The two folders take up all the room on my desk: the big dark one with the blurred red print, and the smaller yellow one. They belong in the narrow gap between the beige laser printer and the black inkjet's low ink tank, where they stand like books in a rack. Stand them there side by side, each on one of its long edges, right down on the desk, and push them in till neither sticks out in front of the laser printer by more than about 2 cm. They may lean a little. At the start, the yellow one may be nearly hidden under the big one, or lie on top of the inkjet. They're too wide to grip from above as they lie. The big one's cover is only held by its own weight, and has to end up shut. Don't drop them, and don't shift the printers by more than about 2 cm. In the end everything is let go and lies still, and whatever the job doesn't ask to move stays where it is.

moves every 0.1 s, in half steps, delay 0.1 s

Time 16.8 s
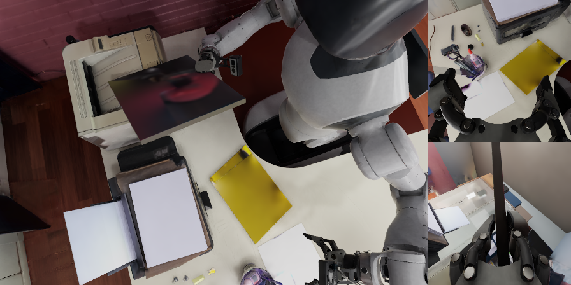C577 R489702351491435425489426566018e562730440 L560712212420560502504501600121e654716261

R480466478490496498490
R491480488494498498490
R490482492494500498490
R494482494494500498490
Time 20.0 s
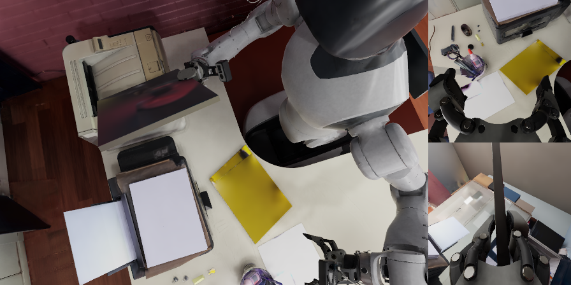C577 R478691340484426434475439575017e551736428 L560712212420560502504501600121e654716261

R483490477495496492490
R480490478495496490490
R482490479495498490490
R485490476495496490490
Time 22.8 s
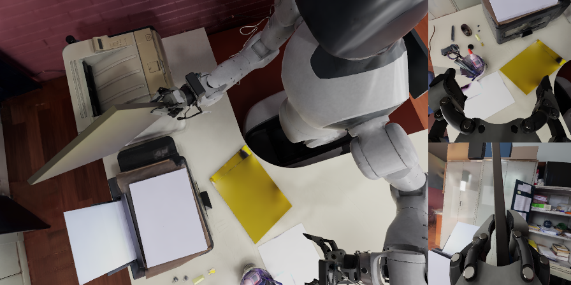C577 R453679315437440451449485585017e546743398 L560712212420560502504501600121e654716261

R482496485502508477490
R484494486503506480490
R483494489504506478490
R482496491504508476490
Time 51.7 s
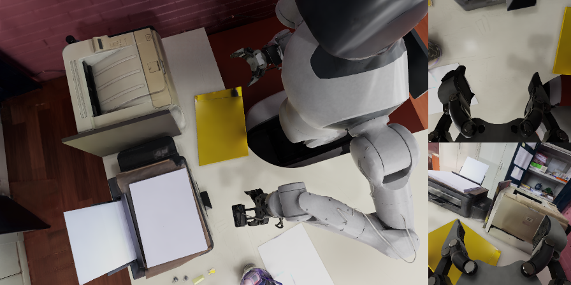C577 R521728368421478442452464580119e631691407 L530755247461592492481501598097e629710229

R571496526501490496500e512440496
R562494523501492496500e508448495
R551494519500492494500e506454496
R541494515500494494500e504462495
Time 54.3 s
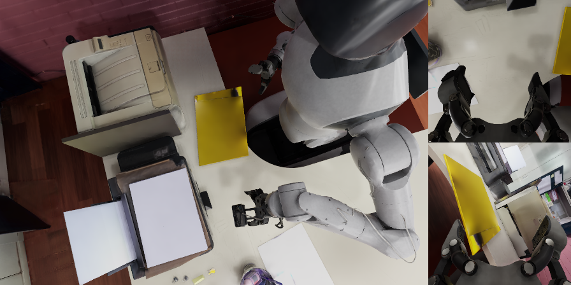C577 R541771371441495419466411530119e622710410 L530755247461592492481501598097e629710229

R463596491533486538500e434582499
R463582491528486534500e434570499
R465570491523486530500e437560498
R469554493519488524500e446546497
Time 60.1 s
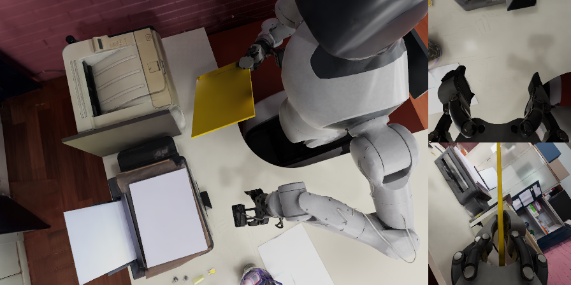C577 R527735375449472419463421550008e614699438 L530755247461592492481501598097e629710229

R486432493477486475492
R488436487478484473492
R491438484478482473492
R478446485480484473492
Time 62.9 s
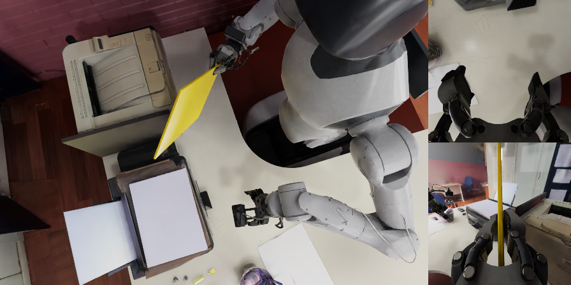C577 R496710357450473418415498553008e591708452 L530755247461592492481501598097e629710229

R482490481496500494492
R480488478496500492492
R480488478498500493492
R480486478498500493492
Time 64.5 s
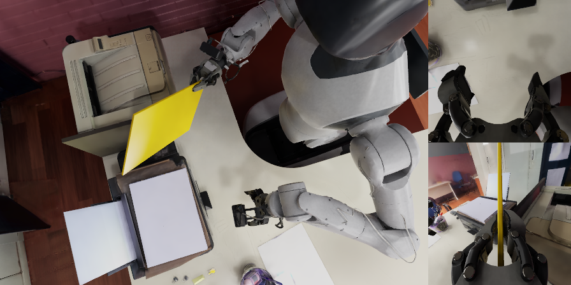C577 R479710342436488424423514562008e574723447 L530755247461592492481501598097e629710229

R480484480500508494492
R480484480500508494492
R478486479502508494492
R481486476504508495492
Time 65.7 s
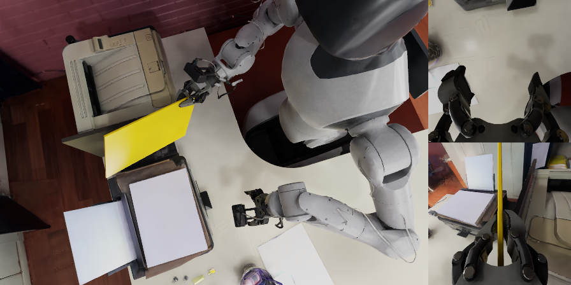C577 R468712329423514438440515579008e554736429 L530755247461592492481501598097e629710229

R492492476512512496492
R490494479512516496492
R494490475510514495492
R497490480508510496492
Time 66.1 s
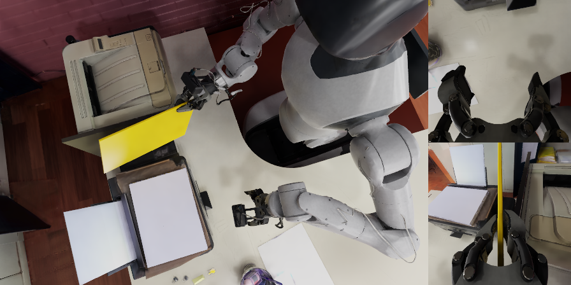C577 R467713325417525450450509586008e544738419 L530755247461592492481501598097e629710229

R499494485507508498492e487512453
R499502491509510499492e502514454
R500506489507512498492
R500506489504510499492
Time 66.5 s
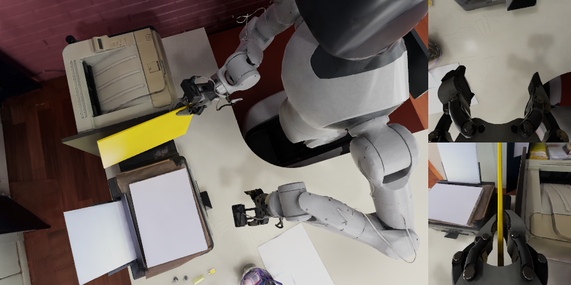C577 R467713323415529456456504590008e541740412 L530755247461592492481501598097e629710229

R501504492504508499492
R499504496507508498492e519512460
R499500496504504499492e526514463
R501502496501506498492
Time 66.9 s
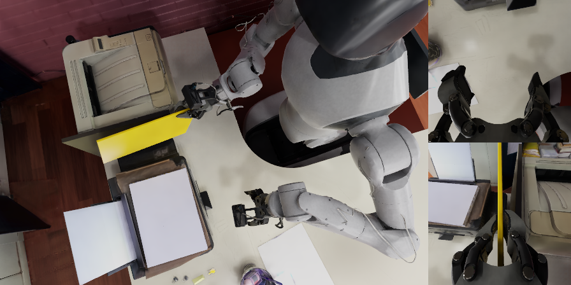C577 R467714322413531462460500592008e542741405 L530755247461592492481501598097e629710229

R500504500504510501492
R504502495504508501492
R505500491504508501492e532510459
R504500495506510502492e541510453
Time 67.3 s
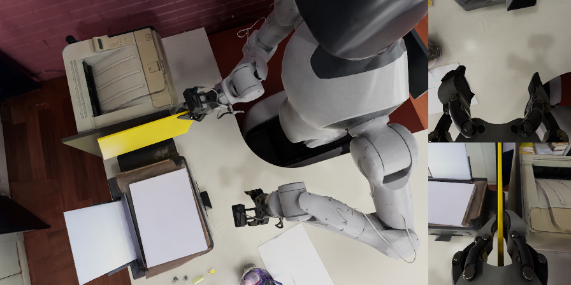C577 R467715321411532469466496594008e545743400 L530755247461592492481501598097e629710229

R506506494503510499492
R506506494504508499492
R506502494504506501492
R506500494504506501492e544504461
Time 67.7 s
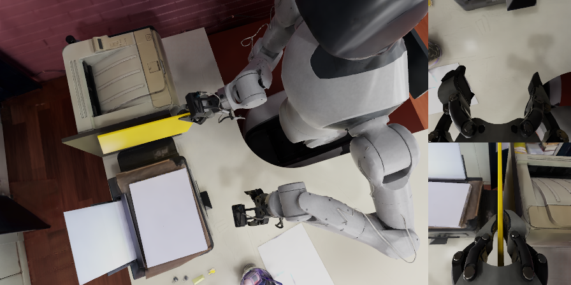C577 R469716320409532476472493596008e550744392 L530755247461592492481501598097e629710229

R506496496504508501492e555504454
R505504498501506498492
hold
Re513500494
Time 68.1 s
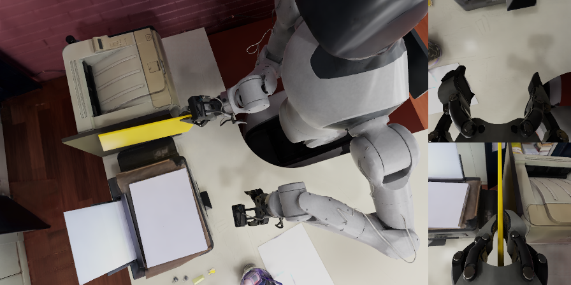C577 R470715319408532479475490596008e556744387 L530755247461592492481501598097e629710229

Re511500493
hold
hold
hold
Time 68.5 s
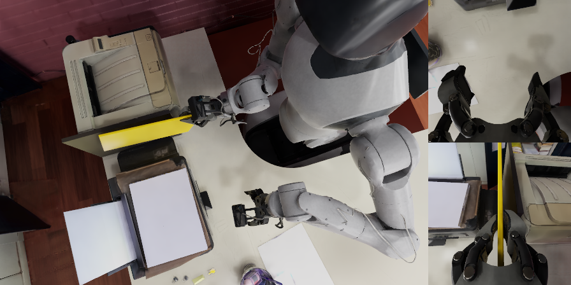C577 R470716319408532480475490596008e558744386 L530755247461592492481501598097e629710229

hold
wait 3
R497504509
R493510519
R492512527499498497492e526502516
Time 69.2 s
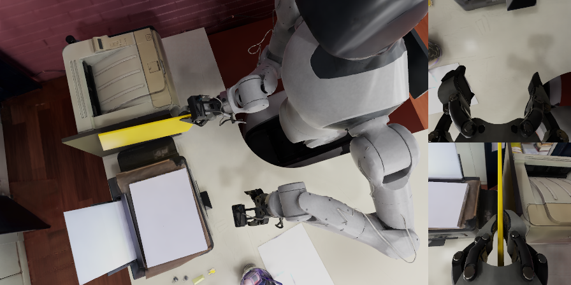C577 R469716320408532480475490596008e558744387 L530755247461592492481501598097e629710229

R492512529e531502514
R495512526
R497520514501500498492
R498526506501500496492
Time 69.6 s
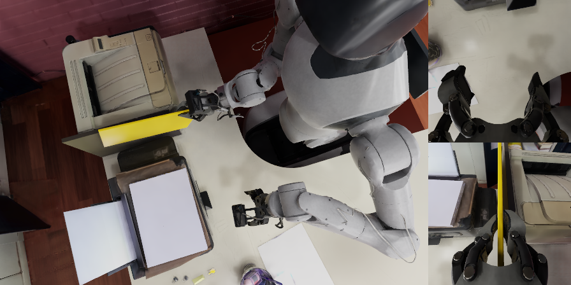C577 R468719325408533479474491596008e562745390 L530755247461592492481501598097e629710229

R497530503500500494492e517500500
R497532503e520500499
R497532501500502494492
R499534502500502494492
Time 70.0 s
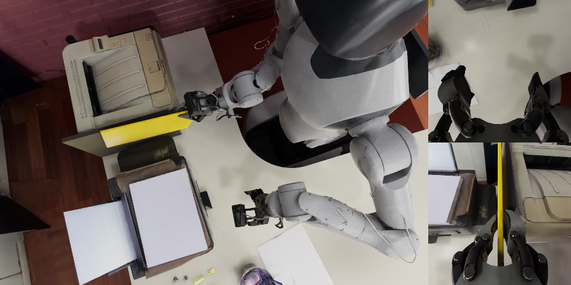C577 R467724326409536479474491596008e565745391 L530755247461592492481501598097e629710229

R497530501500500494492
R497530501
R497530501501500496492
R497534501502500494492
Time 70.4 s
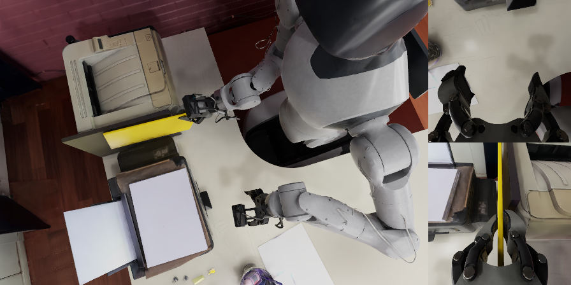C577 R466730325410539479474492596008e566745392 L530755247461592492481501598097e629710229

R497532503502500494492
R497530503500500494492
R497530503
R497528503501502496492
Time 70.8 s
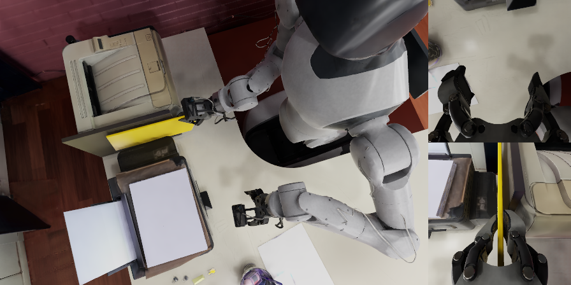C577 R466736326412542479474493596008e567745392 L530755247461592492481501598097e629710229

R499520502
R500518500
R499518502499500497492
R499520502
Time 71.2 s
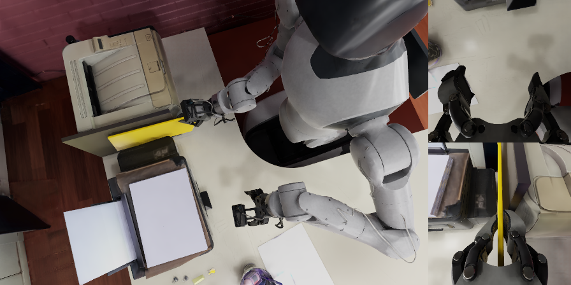C577 R466740326412544480474493596008e567745393 L530755247461592492481501598097e629710229

R497518503501500496492
R497516501e506500494
R499514502e508500495
R500512500499500497492
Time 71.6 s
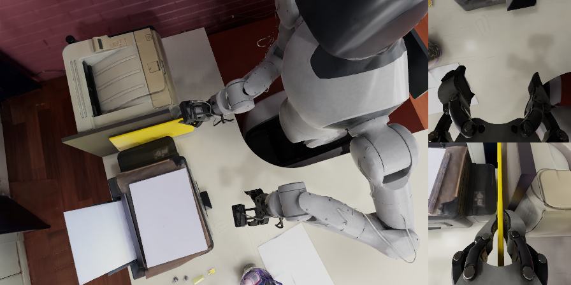C577 R465743326413545480474493596008e568745393 L530755247461592492481501598097e629710229

R500514500
R500510500
R500510500501500498492
R499510502
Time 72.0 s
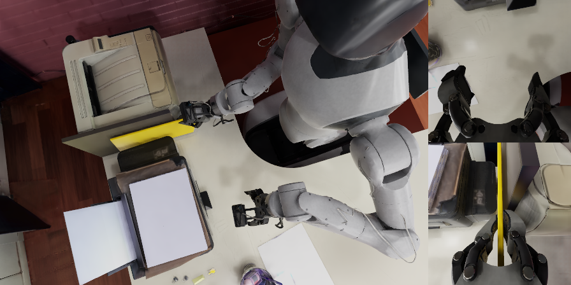C577 R465746326414546480474493596008e569745393 L530755247461592492481501598097e629710229

R499510502
R500508500501500498492
R500510500
R497510501499502497492
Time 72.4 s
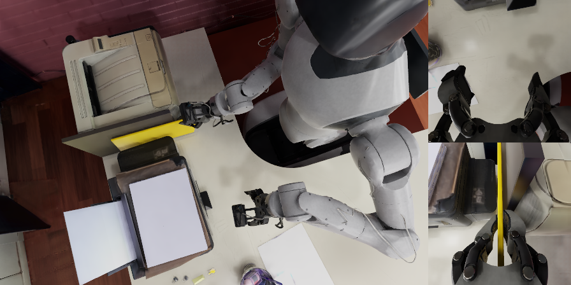C577 R465747326414547480474493596008e569745393 L530755247461592492481501598097e629710229

R497508501
R498508499
R500508500501500498492
R500508500
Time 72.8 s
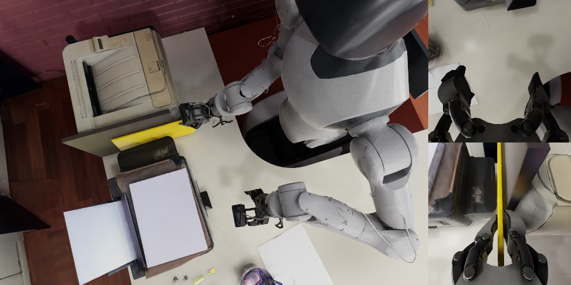C577 R464749326414548480474494596008e569745393 L530755247461592492481501598097e629710229

R500506500
R500506500
R500506500
R502506501
R502506501
R502506501
R502506501
R502504501
R502502501501500498514
R502500501501500498509
R513500505501500498507
R523500506
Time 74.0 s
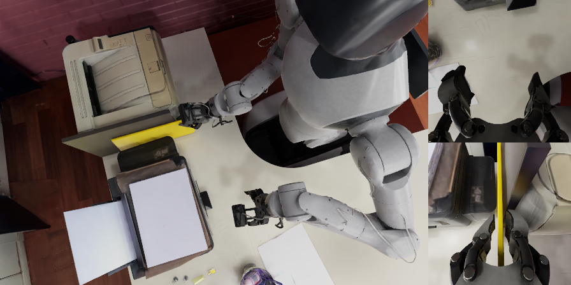C577 R465749327415549481475493596017e570745393 L530755247461592492481501598097e629710229

R531500507
R534498506
R531496507
R532496505
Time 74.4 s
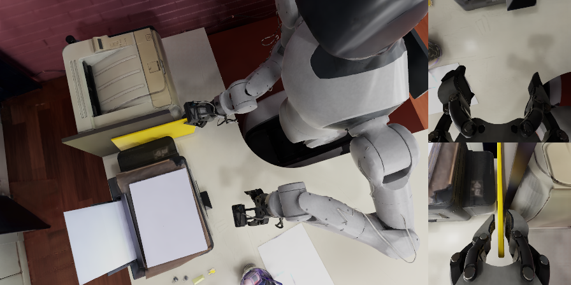C577 R470749328415549481475493596017e573744396 L530755247461592492481501598097e629710229

R531496507
R532496505
R522496504
R511496500497498501483
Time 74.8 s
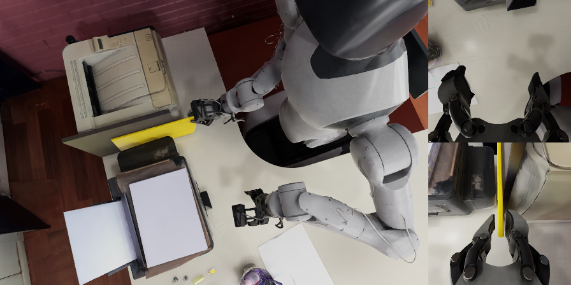C577 R475750330415550481475493596017e577743398 L530755247461592492481501598097e629710229

R504494499499498502483
R502494501499500502492
R500494500499500502492
R500494500499500502492
R491494497
R483494494
R477494494
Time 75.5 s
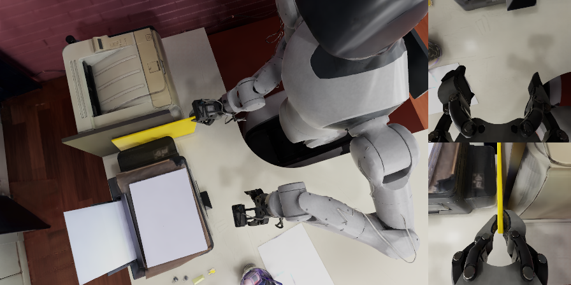C577 R476750329415549480474494596008e577743399 L530755247461592492481501598097e629710229

R477494494
R479494494
R481494495
R482494496
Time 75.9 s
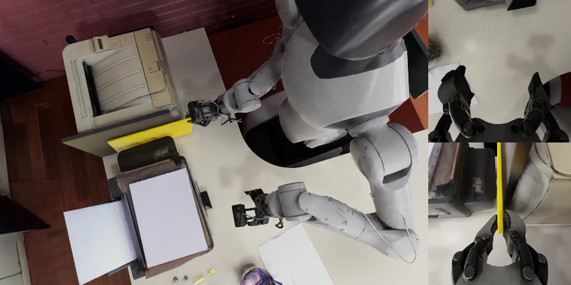C577 R472750328415549480474493596008e575744397 L530755247461592492481501598097e629710229

R484494496e497500484
R485494495e497500484
R486496497
R486496497
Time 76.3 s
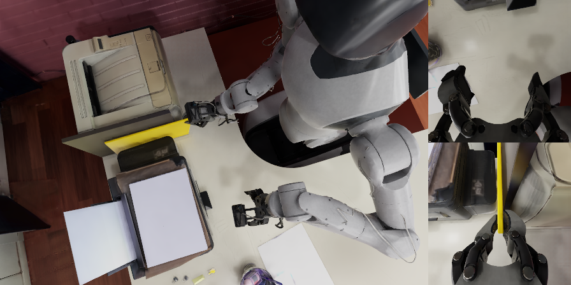C577 R470750328415549480474493596008e574744395 L530755247461592492481501598097e629710229

R488496498
R489496496
R489496496
R489496496
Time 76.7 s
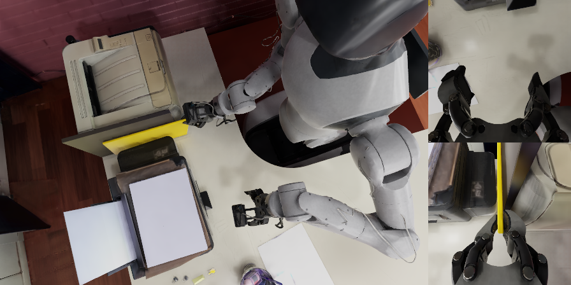C577 R468750327415549480474493596008e572744394 L530755247461592492481501598097e629710229

R489496496
R489496496
R490496498
R490496498
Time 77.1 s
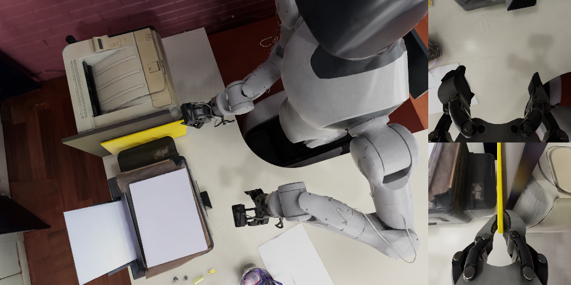C577 R466750327415549480474493596008e571744393 L530755247461592492481501598097e629710229

R489496496
R491496497
R494496498
R496496499
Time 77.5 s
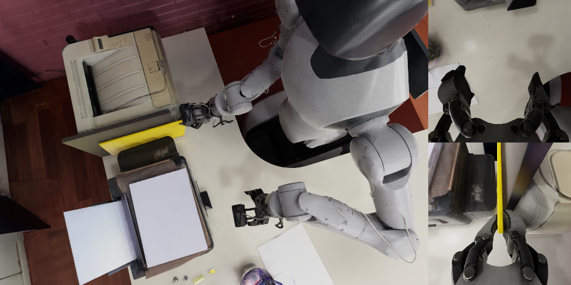C577 R465750326415549480474493596008e570744392 L530755247461592492481501598097e629710229

R496496499
R498496499
R498496499
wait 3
R500498500500500500514
R500498500500500500509
R500500500500500500507
hold
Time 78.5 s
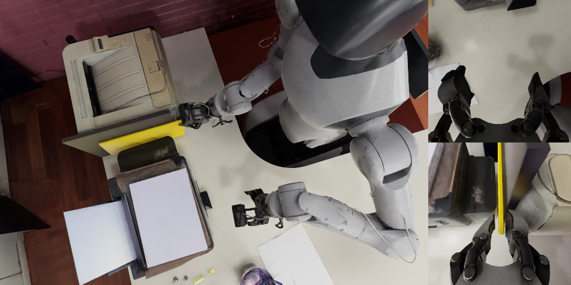C577 R464749326415548480474494596017e570744392 L530755247461592492481501598097e629710229

hold
hold
R515490505499500504500
R531478509497500508500
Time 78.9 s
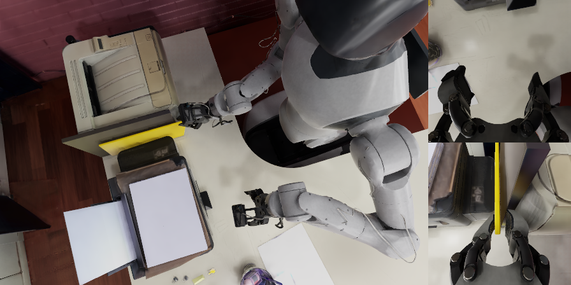C577 R465748326415548480474494596017e571744393 L530755247461592492481501598097e629710229

R551460512495498513511
R565450515494496517511
R555450514492490521530
R540456508492484523524
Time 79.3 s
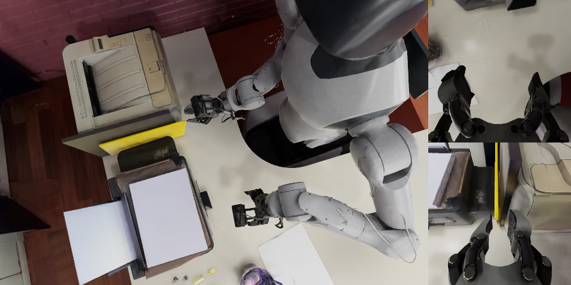C577 R475738329410535476472495596035e578743402 L530755247461592492481501598097e629710229

R527460508494482523536
R525462507494480523524
R519470505495484519515
R514478507497490514500e512486538
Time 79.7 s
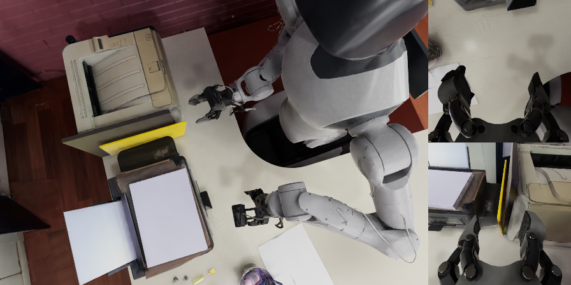C577 R479730330409519463462496592071e581740413 L530755247461592492481501598097e629710229

R508490503498494506500e511492517
R503500503
hold
hold
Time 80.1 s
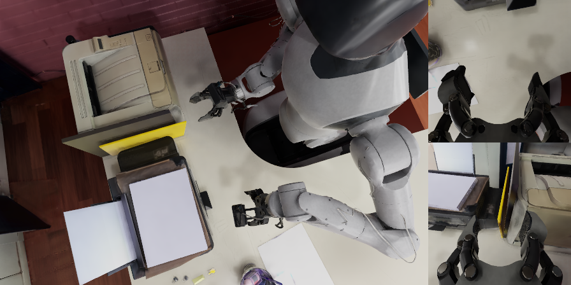C577 R480728330410516461459495591072e582739417 L530755247461592492481501598097e629710229

hold
hold
hold
hold
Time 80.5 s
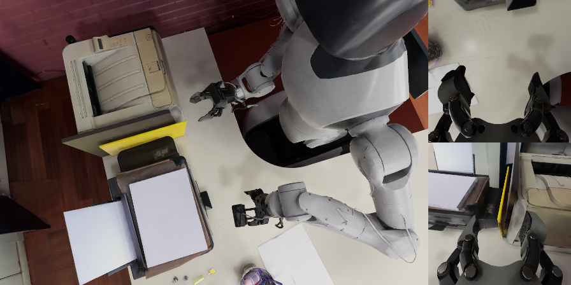C577 R480728330410516461459495591072e582739417 L530755247461592492481501598097e629710229

hold
hold
hold
hold
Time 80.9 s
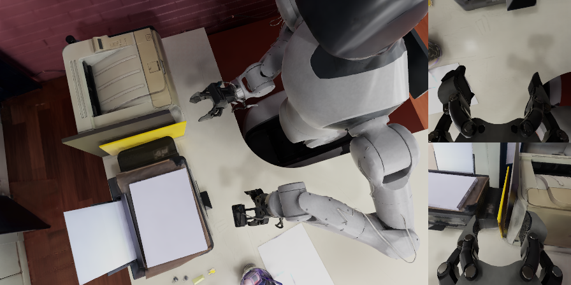C577 R480728330410516461459495591072e582739417 L530755247461592492481501598097e629710229

hold
hold
hold
hold
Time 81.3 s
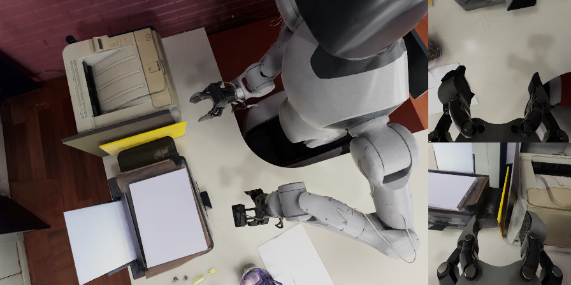C577 R480728330410516461459495591072e582739417 L530755247461592492481501598097e629710229

done
